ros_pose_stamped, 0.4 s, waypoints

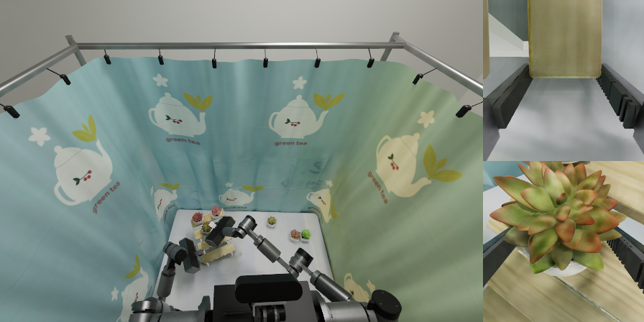R 455 231 161, 43 57 -70, 80 -60 1, 68. L 332 272 41, 12 -35 -93, -94 -35 1, 51. Camera -73 70 1250, 70 -3 -72, -5 -100 0
right_pose: {position: {x: 0.4549, y: 0.2314, z: 0.1612}, orientation: {x: -0.824, y: -0.416, z: -0.345, w: 0.170}}
right_gripper: {position: 0.0684}
left_pose: {position: {x: 0.3322, y: 0.2721, z: 0.0409}, orientation: {x: 0.806, y: -0.561, z: 0.151, w: 0.109}}
left_gripper: {position: 0.0505}

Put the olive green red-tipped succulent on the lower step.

right_pose: {position: {x: 0.4463, y: 0.2233, z: 0.1753}, orientation: {x: -0.821, y: -0.422, z: -0.342, w: 0.172}}
right_gripper: {position: 0.0677}
left_pose: {position: {x: 0.3331, y: 0.2720, z: 0.0417}, orientation: {x: 0.806, y: -0.560, z: 0.158, w: 0.108}}
left_gripper: {position: 0.0404}
